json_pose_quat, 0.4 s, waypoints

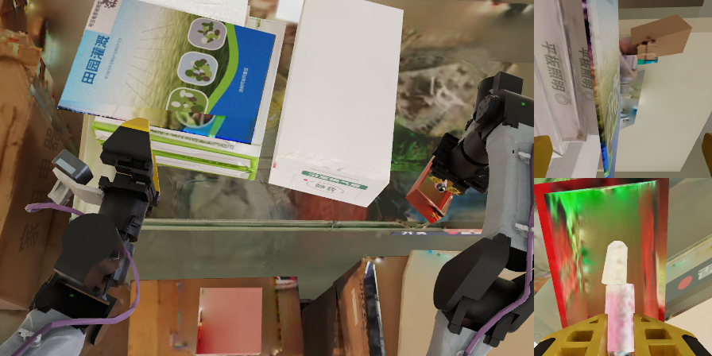R 462 -437 60, 0 -4 -100, -60 -80 3, 12. L 451 77 230, 97 -22 -2, 2 -1 100, 93. Camera 148 -8 856, 37 -12 -92, -5 -99 11
{"right": {"position": [0.462, -0.437, 0.060], "rotation": [0.018, 0.949, -0.313, 0.005], "gripper": 0.012}, "left": {"position": [0.451, 0.077, 0.230], "rotation": [0.546, 0.560, 0.443, 0.439], "gripper": 0.093}}

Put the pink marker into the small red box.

{"right": {"position": [0.470, -0.437, 0.066], "rotation": [0.014, 0.948, -0.318, 0.031], "gripper": 0.000}}
